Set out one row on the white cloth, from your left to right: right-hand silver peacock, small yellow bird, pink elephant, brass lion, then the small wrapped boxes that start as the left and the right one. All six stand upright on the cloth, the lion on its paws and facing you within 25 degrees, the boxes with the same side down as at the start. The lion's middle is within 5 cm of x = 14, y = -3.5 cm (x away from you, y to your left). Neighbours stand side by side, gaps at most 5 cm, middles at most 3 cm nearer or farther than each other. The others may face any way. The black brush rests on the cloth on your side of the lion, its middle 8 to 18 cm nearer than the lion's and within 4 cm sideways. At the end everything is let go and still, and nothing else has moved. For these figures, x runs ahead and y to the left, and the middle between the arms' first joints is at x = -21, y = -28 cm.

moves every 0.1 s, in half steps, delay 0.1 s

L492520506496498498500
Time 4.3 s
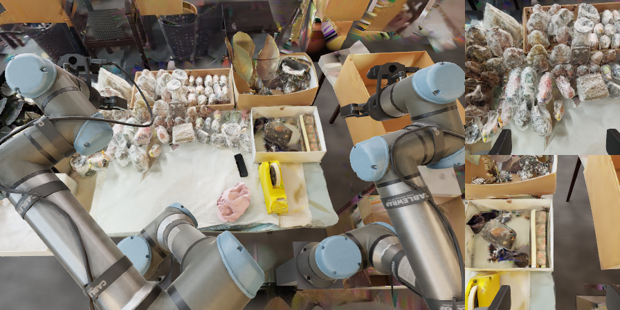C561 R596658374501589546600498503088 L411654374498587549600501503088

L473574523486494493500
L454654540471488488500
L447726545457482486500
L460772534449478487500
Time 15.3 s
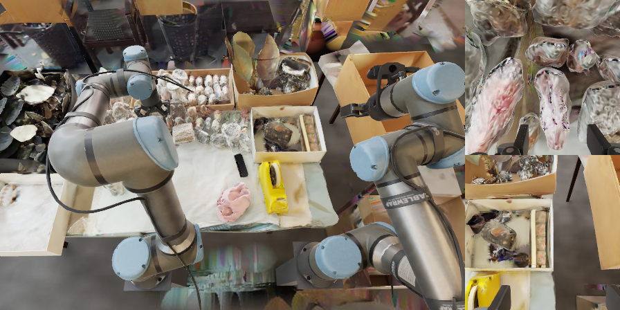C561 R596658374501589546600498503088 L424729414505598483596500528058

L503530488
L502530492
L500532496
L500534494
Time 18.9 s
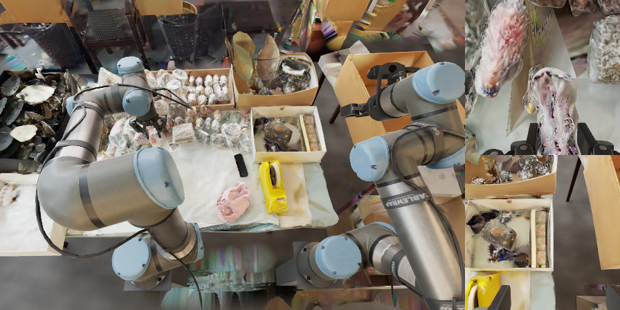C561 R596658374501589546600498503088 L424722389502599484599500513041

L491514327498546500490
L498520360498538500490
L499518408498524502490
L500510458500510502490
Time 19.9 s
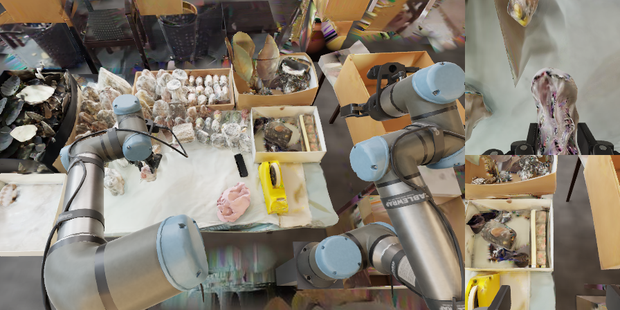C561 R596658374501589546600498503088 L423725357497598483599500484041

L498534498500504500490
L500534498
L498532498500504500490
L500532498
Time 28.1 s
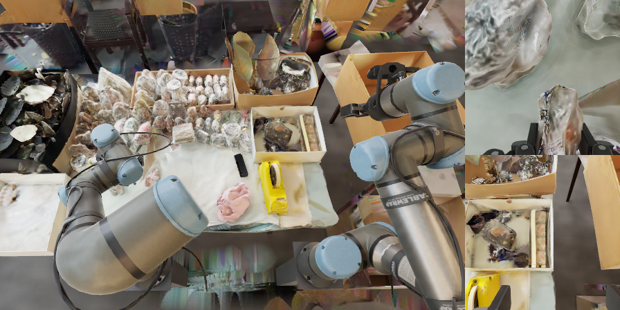C561 R596658374501589546600498503088 L407745358500600500545500589040

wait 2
L500512498500510500490
L498520496500522500490
L498530494500526500490
L498532494500524500490
L500530494498514500490
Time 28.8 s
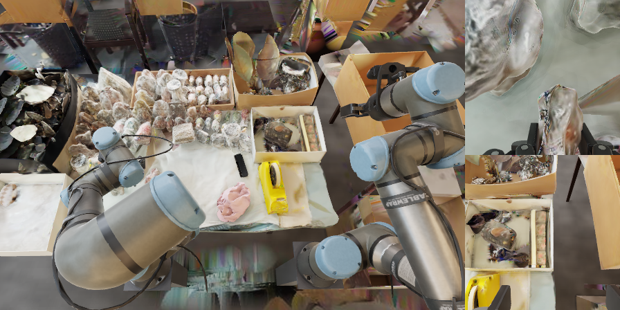C561 R596658374501589546600498503088 L407749357500600501555500583039

L498524496498510500490
L498514498
L500510498
L500504498500500500525
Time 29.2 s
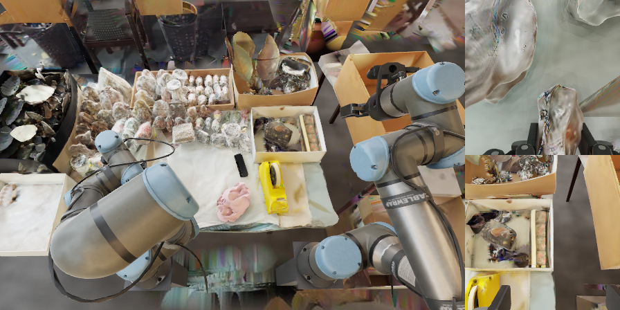C561 R596658374501589546600498503088 L407753356500600500560500580039

L500504498500500500525
L498490500500500500525
L500478500500500500518
L500478502500500500506
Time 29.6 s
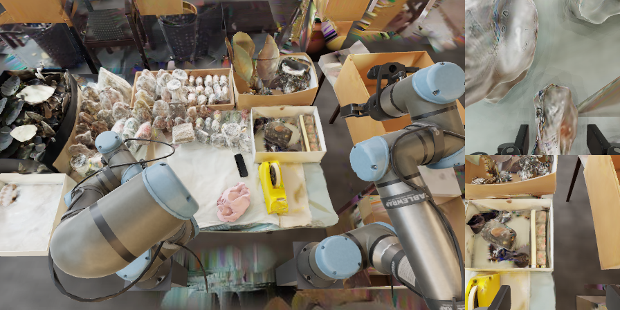C561 R596658374501589546600498503088 L407752356500600500560500580061

L500476502500500500495
L500474502500500500495
L500464502502500500495
L500466500
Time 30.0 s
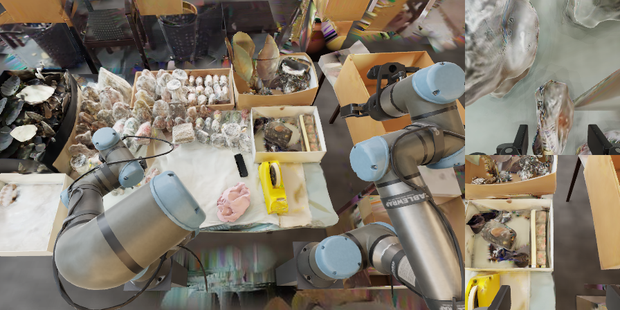C561 R596658374501589546600498503088 L407748356500600500560500580059

L498466500
L498466500
L498466502
L500466502
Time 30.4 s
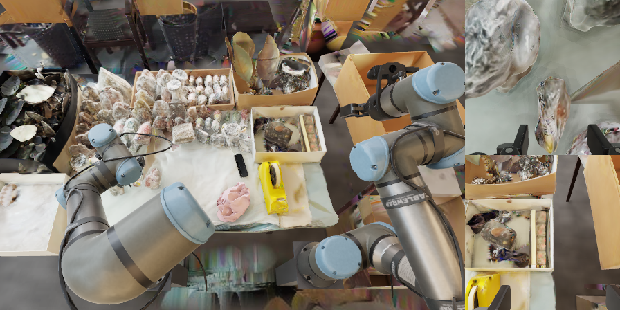C561 R596658374501589546600498503088 L407742356500600500560500580059

L500478502
L500490502
hold
hold
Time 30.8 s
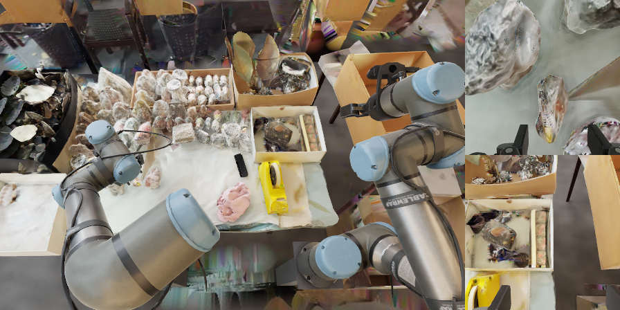C561 R596658374501589546600498503088 L407738356500600500560500580059

L503496510
L512490535
L528482570
L550478605500498500500
L579478630
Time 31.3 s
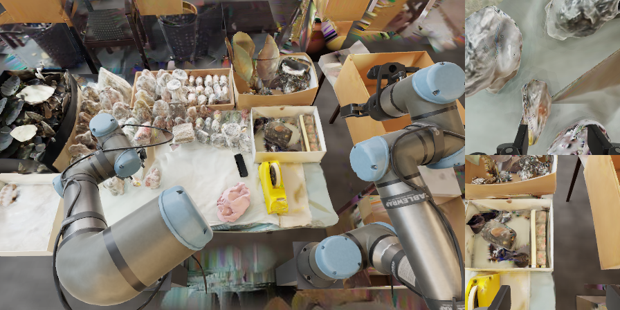C561 R596658374501589546600498503088 L410736364500600500560500580059

L608484648500496500500
L640492656
L668502651500496500500
L689512634500496500500
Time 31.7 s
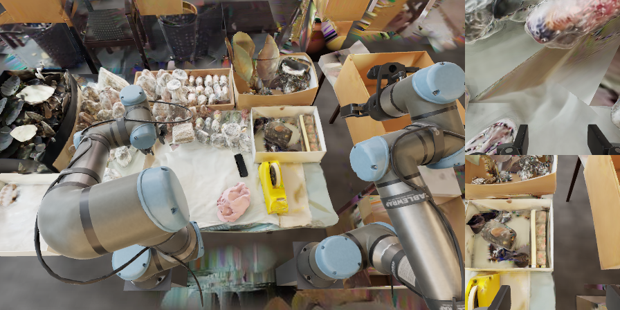C561 R596658374501589546600498503088 L430734390500600500558500581059

L692520609
L680524582498496500500
L647524556
L598518531
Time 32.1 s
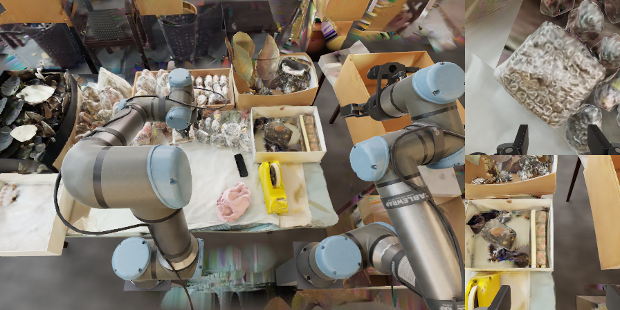C561 R596658374501589546600498503088 L463737409500600500556500583059

L545508510
L512502503
hold
hold
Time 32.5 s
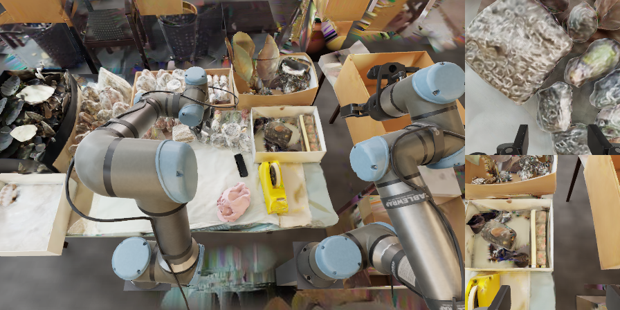C561 R596658374501589546600498503088 L472739411500600500556500583059

hold
L500504500500490500500
L500508498500482500500
L500518498500478500500
L498526496500482500500
L498532498500490500500
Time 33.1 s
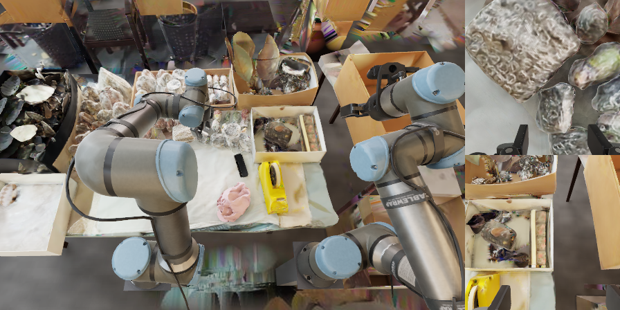C561 R596658374501589546600498503088 L472740411500600500548500588059

L498532498
L500530500
L500530498
L500530498500498500500
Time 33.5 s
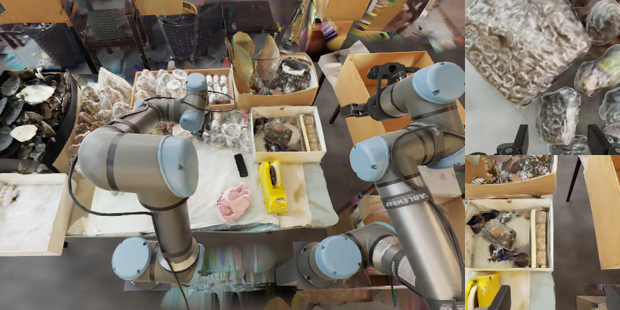C561 R596658374501589546600498503088 L472745411500600500545500589059

L500532498
L500526500
L500522500
L500512500
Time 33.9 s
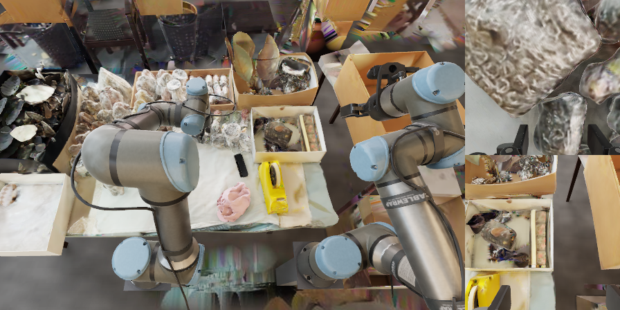C561 R596658374501589546600498503088 L472750411500600500544500590059

L500506498
L500500498500500500460
L500500498500500500460
L500488500500500500460
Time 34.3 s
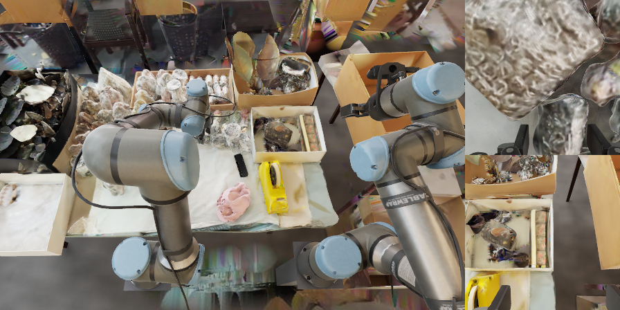C561 R596658374501589546600498503088 L472751411500600500544500590052

L500476500500500500460
L500466500500500500460
L500464500500500500460
L500464500
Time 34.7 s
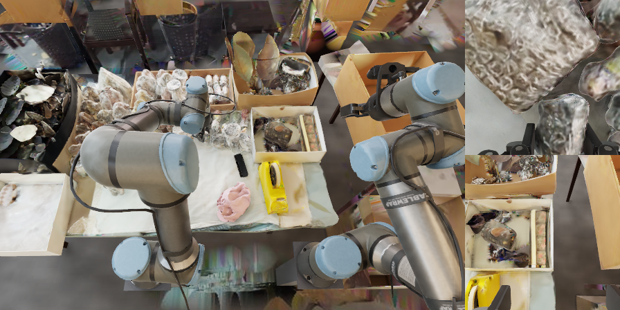C561 R596658374501589546600498503088 L472748411500600500544500590047

L500464502
L500466502
L500466502
L500466500
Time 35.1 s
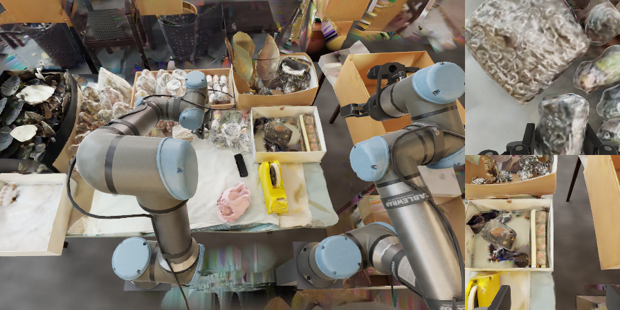C561 R596658374501589546600498503088 L472742411500600500544500590047

L500464500
L500464500
L500464502
L500464502
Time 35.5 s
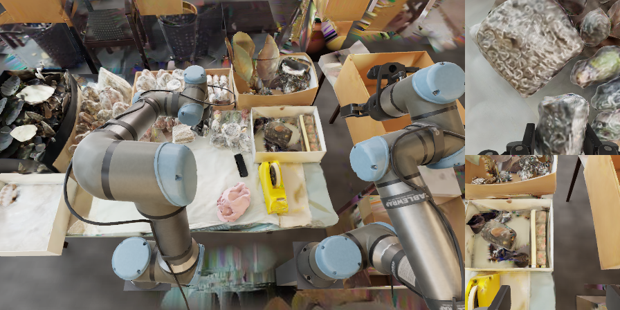C561 R596658374501589546600498503088 L472736411500600500544500590047

L500464502
L500466500
L500466500
L500478500
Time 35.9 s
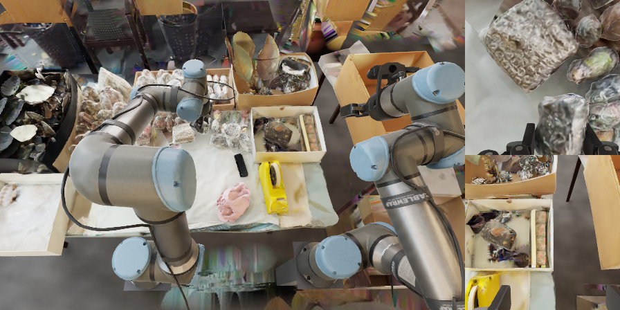C561 R596658374501589546600498503088 L472730411500600500544500590047

L500488500
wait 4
L498500494500504500490
L493502476500512500490
L485508447500524500490
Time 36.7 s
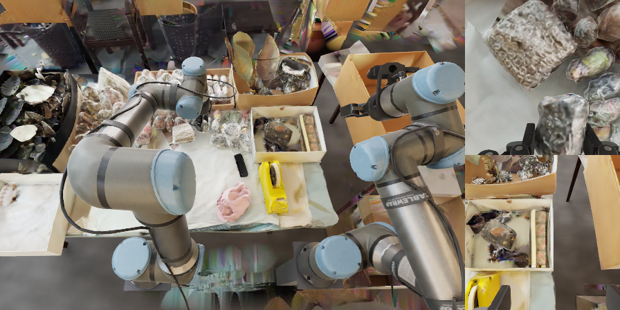C561 R596658374501589546600498503088 L472728410500600500545500589047

L478514421500534500490
L473520398500544500490
L472526382500552500490
L471534370502556500490
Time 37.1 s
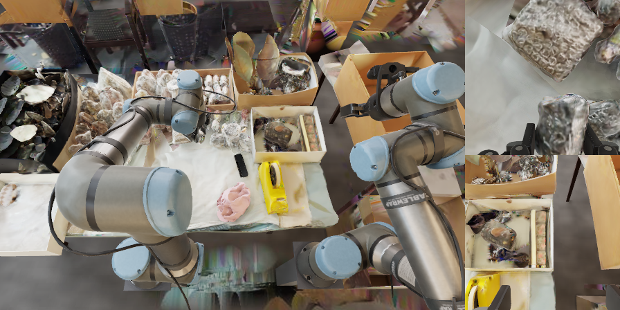C561 R596658374501589546600498503088 L468730396500600500564500577047

L473538368502558500490
L475542370500554500490
L480542381500550500490
L484540397500544500490
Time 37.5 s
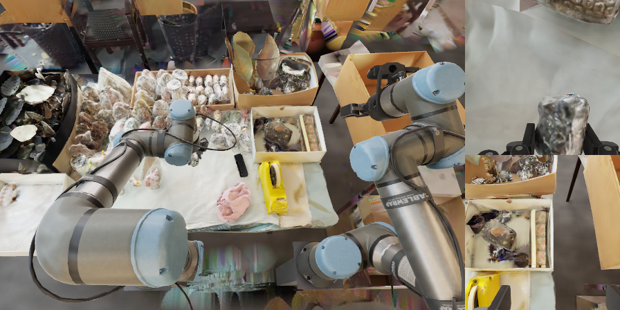C561 R596658374501589546600498503088 L464737372500600500586500550047

L488532419500534500490
L493522450500522502490
L497510478500510502490
L498504496
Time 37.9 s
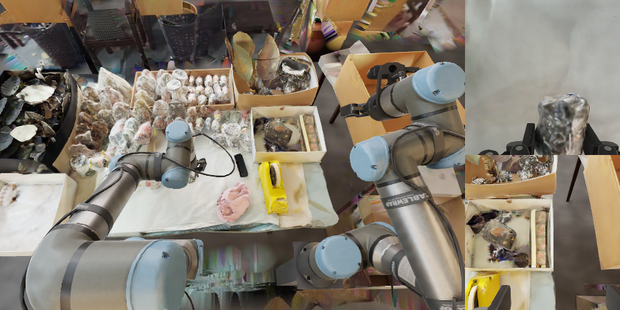C561 R596658374501589546600498503088 L462742359500600500595500533047

hold
hold
hold
L500512500
L500524500
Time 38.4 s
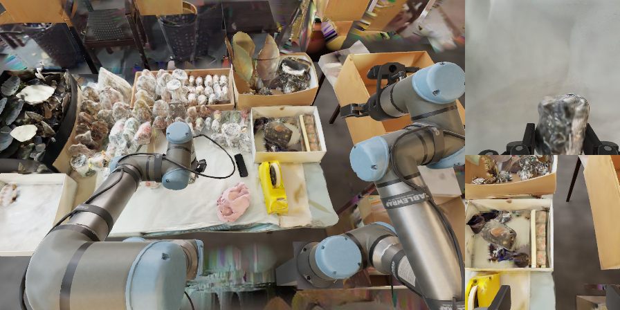C561 R596658374501589546600498503088 L462743359500600500595500532046

L500534498
L500532498
L500522498
L500516500
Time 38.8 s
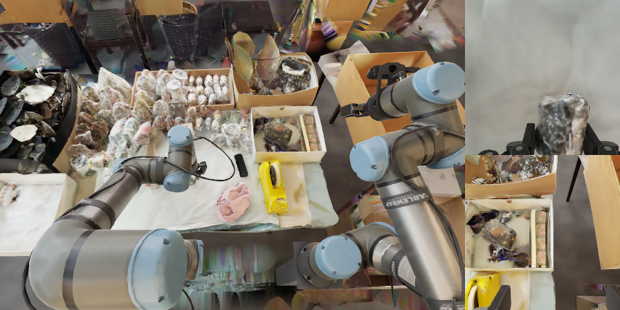C561 R596658374501589546600498503088 L462748359500600500595500532046

L500514500
L500514498
L500510498
L500504498500500500514
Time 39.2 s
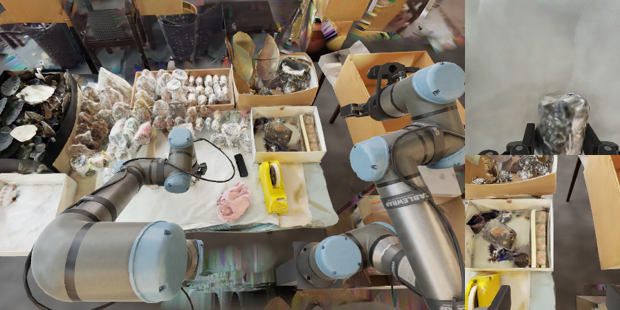C561 R596658374501589546600498503088 L462750359500600500595500532046

L500502500500500500510
L500490498500500500510
L500478500500500500506
L500478500
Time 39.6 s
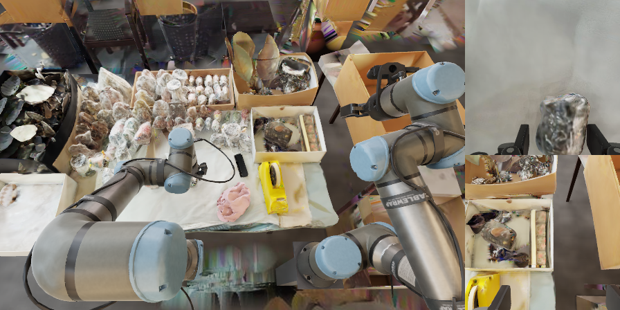C561 R596658374501589546600498503088 L462750358500600500595500532057

L500476502500500500532
L500474500500500500532
L500466500500500500531
L500466500500500500519
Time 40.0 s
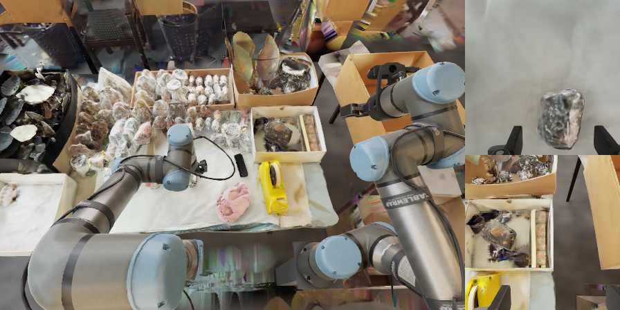C561 R596658374501589546600498503088 L462745358500600500595500532076

L500478500500500500507
L500490502
hold
hold
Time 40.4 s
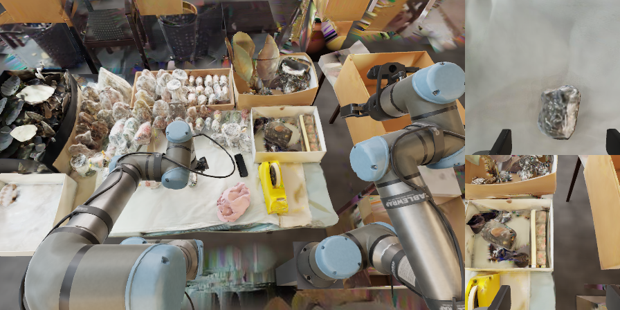C561 R596658374501589546600498503088 L462741359500600500595500532088

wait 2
L503498510502504498500
L514494541504520498500
L529492586508540496500
L547494625512560497500
L562500648514572497500
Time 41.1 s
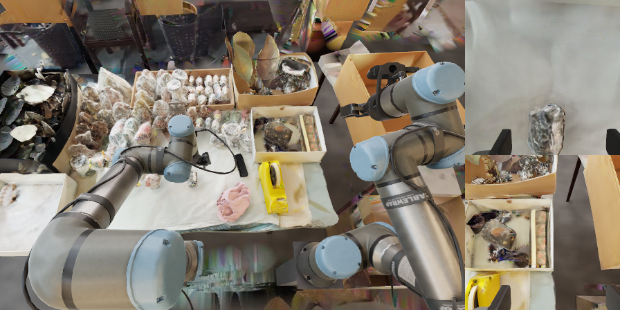C561 R596658374501589546600498503088 L465740368501600503599498517088

L576508654516578499500
L582516651516578499500
L579524632516570499500
L566526604512558501500
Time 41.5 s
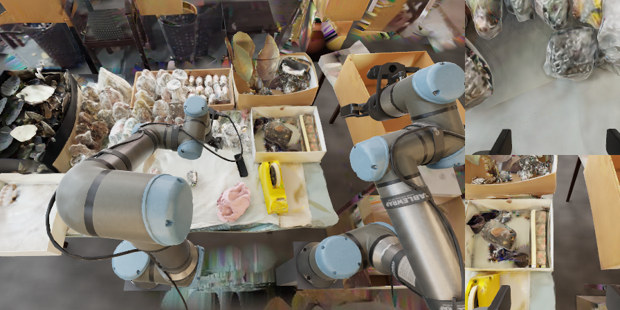C561 R596658374501589546600498503088 L478742395506599512595498470088

L547520565508538500500
L522510529504518500500
L508502506
hold
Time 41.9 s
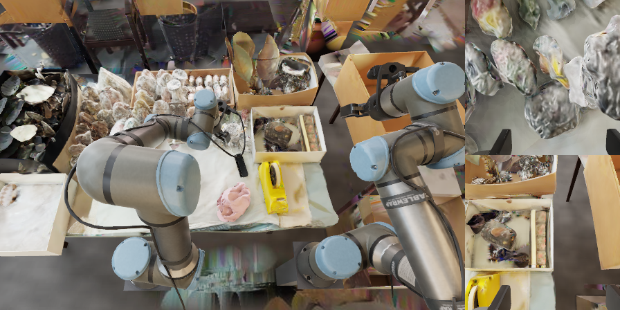C561 R596658374501589546600498503088 L485745407509598515586500450088

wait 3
L500512500500504500500
L500522502500510500500
L500532504500510500500
L500534504
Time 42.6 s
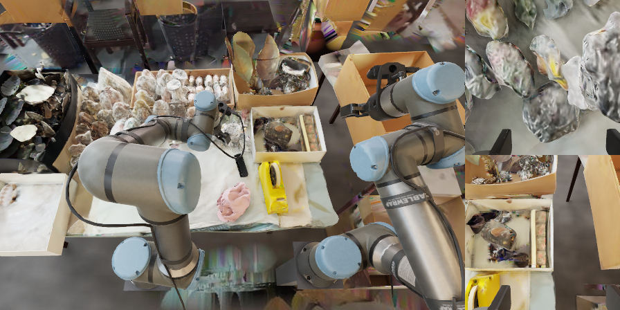C561 R596658374501589546600498503088 L485747407509598515585500447088

L502534504
L502534504
L502528504
L502526502
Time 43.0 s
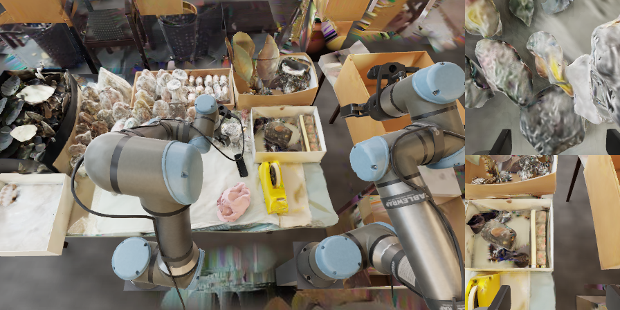C561 R596658374501589546600498503088 L485753408510598515584500446088

L502514502
L502506500
L500498500500500500460
L500498500500500500460
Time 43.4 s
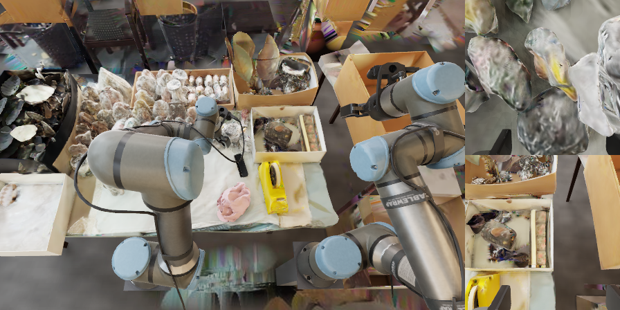C561 R596658374501589546600498503088 L486755408510598515584500446087

L496488498500500500460
L492478492500500500460
L489470489500500500460
L489470487500500500460
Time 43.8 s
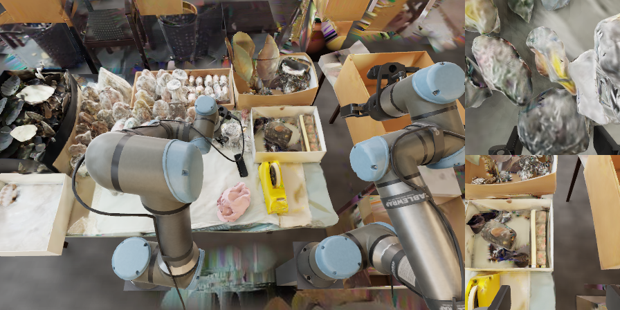C561 R596658374501589546600498503088 L485753407509598515584500446069

L489472489500500500460
L489472489
L487472489
L487470489
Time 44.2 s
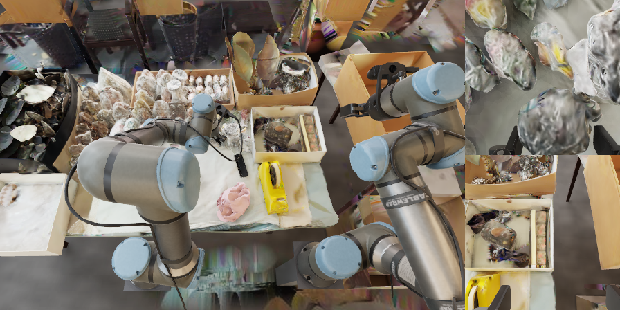C561 R596658374501589546600498503088 L483748405509598515584500446069

L487470489
L489470489
L492482492
L496492496
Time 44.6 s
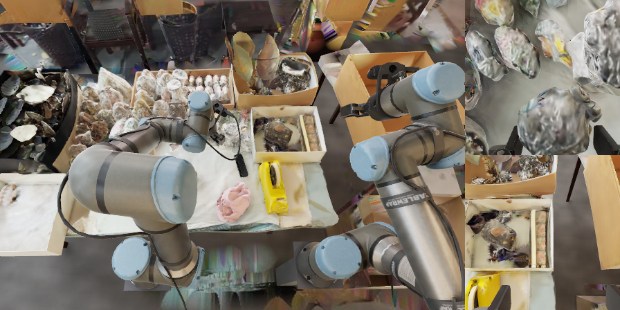C561 R596658374501589546600498503088 L481743403509598515584500446069

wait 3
L502500494500498500490
L505500474498490500490
L511500447498480500490
L514502419498470500490
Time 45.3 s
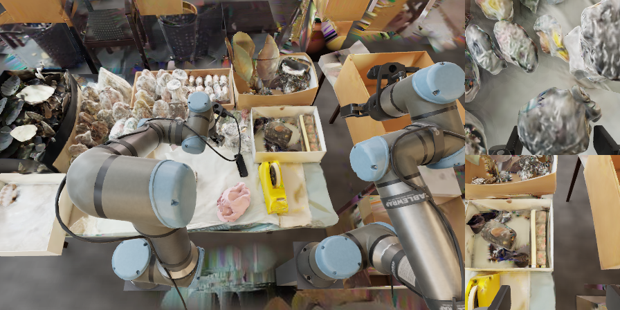C561 R596658374501589546600498503088 L481742400509599514586500449069

L516504399500462500490
L514508387500456502490
L510510382500454502490
L506512382500454500490
